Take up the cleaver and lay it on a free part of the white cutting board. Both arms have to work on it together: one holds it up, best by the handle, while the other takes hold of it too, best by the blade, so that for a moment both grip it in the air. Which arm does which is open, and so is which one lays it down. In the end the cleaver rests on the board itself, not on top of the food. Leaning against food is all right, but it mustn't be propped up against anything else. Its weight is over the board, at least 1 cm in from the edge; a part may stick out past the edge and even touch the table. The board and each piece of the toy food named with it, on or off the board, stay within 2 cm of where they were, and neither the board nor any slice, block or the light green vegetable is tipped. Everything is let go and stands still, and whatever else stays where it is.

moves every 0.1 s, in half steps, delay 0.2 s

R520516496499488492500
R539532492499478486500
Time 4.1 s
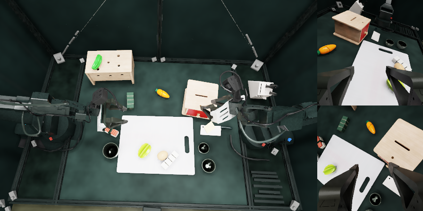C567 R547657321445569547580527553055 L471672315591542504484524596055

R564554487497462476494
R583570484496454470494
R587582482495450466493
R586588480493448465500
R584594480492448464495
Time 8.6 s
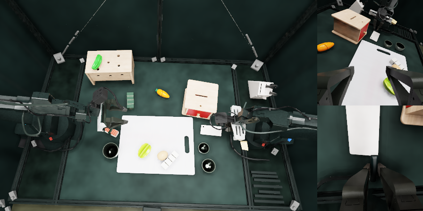C567 R583710312482598500507501600011 L471672314591542502482533593055

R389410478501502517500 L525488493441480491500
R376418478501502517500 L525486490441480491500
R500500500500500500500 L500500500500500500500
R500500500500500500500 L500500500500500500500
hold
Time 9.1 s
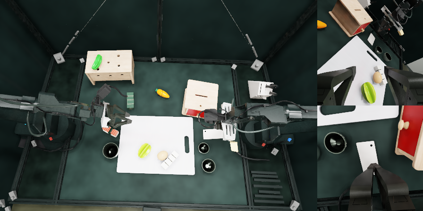C567 R565695308475597501509501600000 L474673312592539499473566570049

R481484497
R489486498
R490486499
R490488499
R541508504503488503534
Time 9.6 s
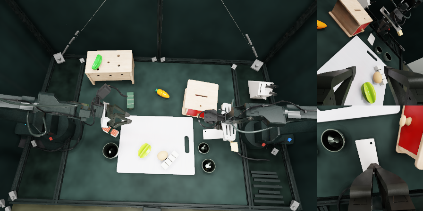C567 R567696309477597501510502600000 L474672312592539498473566570049

R593532509504476498534
R606558512504476495525
R590570512501484493506
R553550503500492494500
R524526500
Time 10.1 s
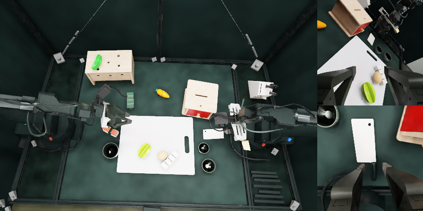C567 R579701310477597501496498600034 L474672312592539498473567570049

R508512497
R505508497
R505508497
R507508498
R504506498
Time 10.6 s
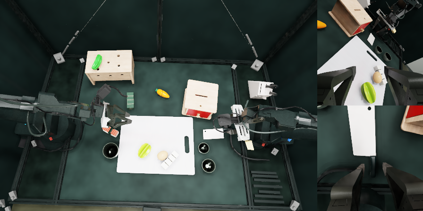C567 R583706311478598500495498600034 L474672312592539498473567570049

hold
hold
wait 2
R507516501
R511530502500500497500
R510534504
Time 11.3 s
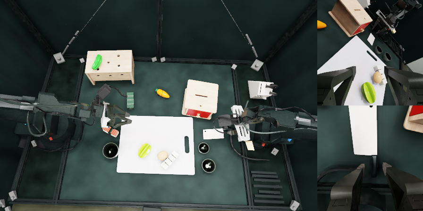C567 R584707310479598500493499600034 L474672312592539498474567570049

R504534501
R502524501498502499493
R502516501498500499493
R502508501498500499469
R500504500498502499472
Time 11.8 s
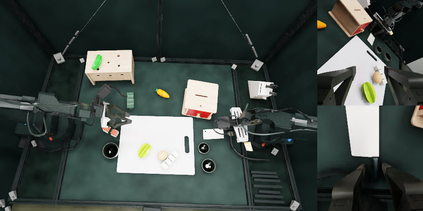C567 R585713311479598499493499600030 L474672312592539498474567570049

R500502500498502499486
R500502500500500500488
R502502501500500500488
R500502500500502500488
R502502501
R500500500
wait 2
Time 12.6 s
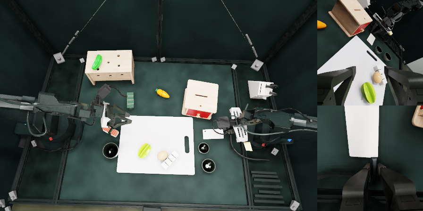C567 R585713311479598499493500600013 L474672312592539498474567570049

R500488500 L503500500496498499500
R498476499 L505498497489496498500
R489454498 L508498494479494497500
R474432499 L512494492474492496500
R450418496501500508490 L514494491470492495500
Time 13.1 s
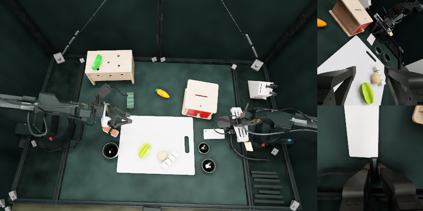C567 R586712311481598499495500600013 L475672312592538498472570566049

R429408494501504511490 L515490489468492494500
R404410491501506514490 L518488489470492492494
R390414489500506516490 L518488489470490492494
R376424490500506518490 L518486489470490492495
R369430489500508518490 L516486490470492492500
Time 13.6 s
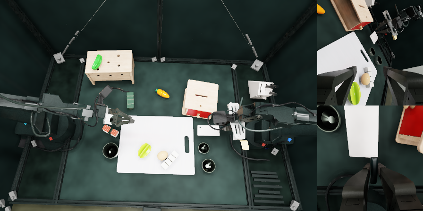C567 R573696310476597500499500600013 L477673311594535496471584546046

R362440489501508520490 L519484490470492492500
R360444487501508520490 L518484492470490492500
R358450490501508520490 L518484489468490494500
R358454490501508520490 L518484489468490494500
R371462494501506520490 L518484492472492492500
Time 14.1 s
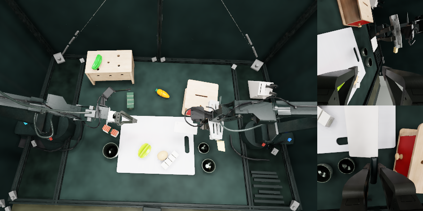C567 R545686308467594502507501600013 L480672309595531496471593523043

R386468494501504520490 L515486492475494492500
R410472496501504517490 L514486493481494494494
R429474497501504514490 L511486494485496495494
R457472497501502511490 L507486495493498496500
R477472496501500508490 L504488498
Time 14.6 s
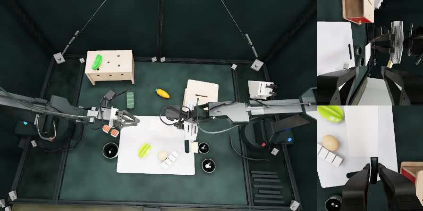C567 R522684307459591504513501599013 L482672308596528496472596503039

R488472495501498508490 L504486498
R491472495501498508490 L505486497
R491472495501498508490 L505486497
R493474496502498507490 L503492497
R494476498500498506490 L501496498
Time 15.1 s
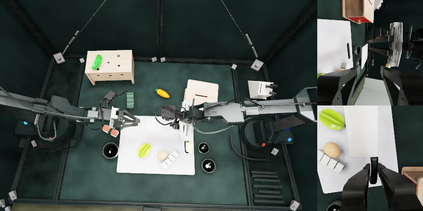C567 R518684307458591504514502599013 L483671307596527496473596500037

R497480497 L500496500
R498486499
R500492500
hold
hold
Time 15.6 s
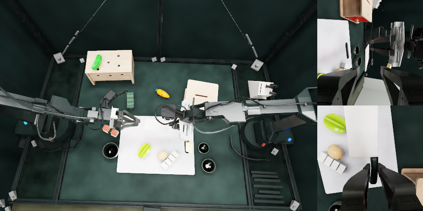C567 R517681307456590504513502599013 L483670307596526496474596501037

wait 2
L521508500498500496500
L541518498497500492500
L555526497498500493492
L559524499500500497492
L547520501500500500489
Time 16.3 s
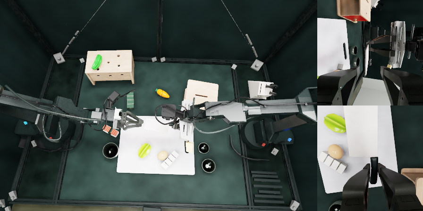C567 R518681307456590504513502599013 L488672307597523496477597501035

L534516500500500500493
L518508500500500500474
L507502501500498500477
L502500501500498500490
hold
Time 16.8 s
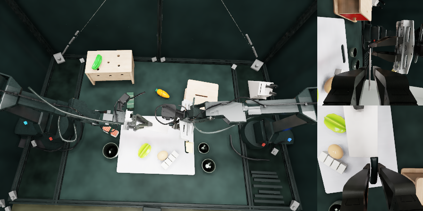C567 R518681307456590504513502599013 L496675306597523495477597501006

hold
hold
hold
hold
hold
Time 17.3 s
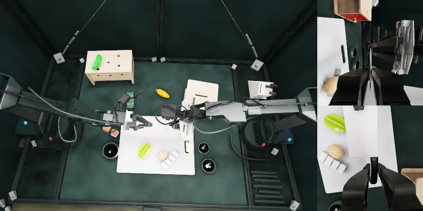C567 R518681307456590504513502599013 L496675306597523496477597501002

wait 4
L500502500500500500520
L500500500500500500520
L500500500500500500514
hold
hold
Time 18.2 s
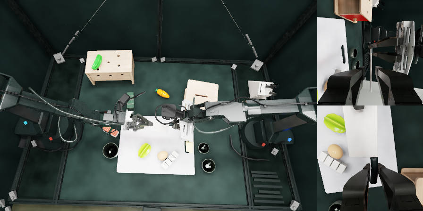C567 R518681307456590504513502599013 L496675306597523496477597500019

hold
hold
L475494502500500500514
L448488502500502500514
R500514500500500497490 L410482504500502500508
R500530500499500492490 L384484505
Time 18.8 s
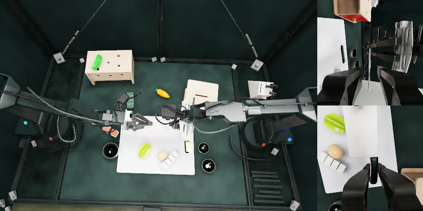C567 R518681307456590504513502599013 L494674306597522496478597501029

R503576500500500479490 L385486504
R504622501499500465490 L395492505
R506636500499500462490 L425502504
R510636501499500462490 L448508505
R510606501500500473490 L472514502
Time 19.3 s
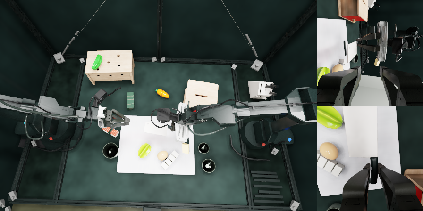C567 R517692307466594504513501599013 L473667307598520495480598501034

R508578499499500486490 L486518501
R507552498500500494490 L494518500
R511542499500500494490 L497518500
R513532501501500493490 L497518500
R516524500501500493490 L497518500
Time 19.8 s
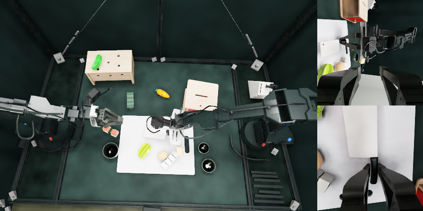C567 R516708307477597503513500599013 L468666308598520495480598501034

R516520500501500493490 L498514499
R516520500500500494490 L498510499
R514518499500500494490 L500508500
R514518502500500494490 L498504499
R510512501
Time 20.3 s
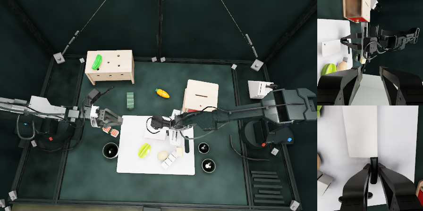C567 R517710307477597503513500599013 L468668308597522495478598500034

R507508501
R504506501
hold
hold
hold
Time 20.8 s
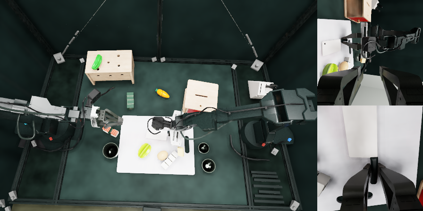C567 R518712307479598503513499599013 L467669308597523495477597500034

hold
R500498500500500500518
R500498500500500500518
R500486500500500500514
R500470500
R503432500
R501394498
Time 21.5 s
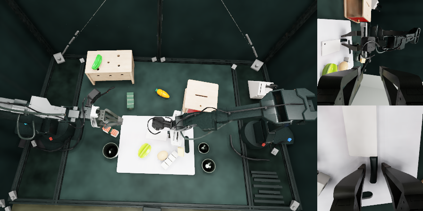C567 R519712307481598503513499599029 L467668308597522495478597500034

R504388498
R508404499
R503436500
R498462499
R494476500
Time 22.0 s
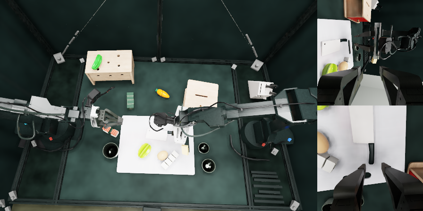C567 R521697306482598503513499599029 L467668308597522495478597500034

R494480500
R493480499
R492478501
R494486500
R497490500
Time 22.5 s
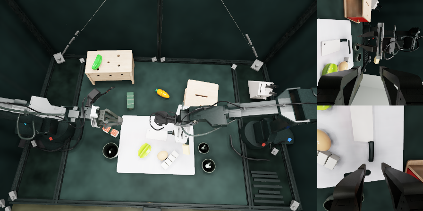C567 R521695306481598503513499599029 L467668308597522495478597500034

R499496502
hold
hold
hold
hold
